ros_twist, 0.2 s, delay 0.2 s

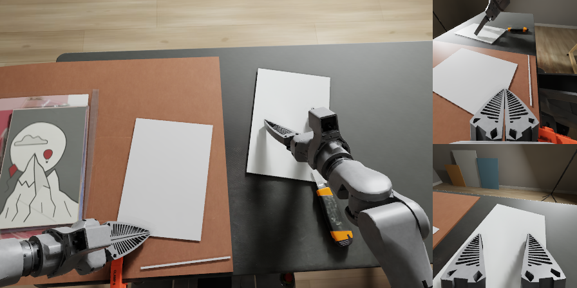R 561 -184 14, 72 21 -67, 28 -96 0, 119. L 259 168 18, 20 -62 -76, -95 -31 0, 0. Base. Camera 230 13 785, 31 -1 -95, 2 -100 2

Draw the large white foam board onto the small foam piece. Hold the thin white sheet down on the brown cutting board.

right_twist: {linear: {x: 0.002, y: -0.001, z: 0.000}, angular: {x: 0.00, y: 0.00, z: 0.00}}
right_gripper: {position: 0.120}
left_twist: {linear: {x: 0.000, y: 0.000, z: 0.000}, angular: {x: 0.00, y: 0.00, z: 0.00}}
left_gripper: {position: 0.000}
cmd_vel: {linear: {x: 0.000, y: 0.000}, angular: {z: 0.00}}
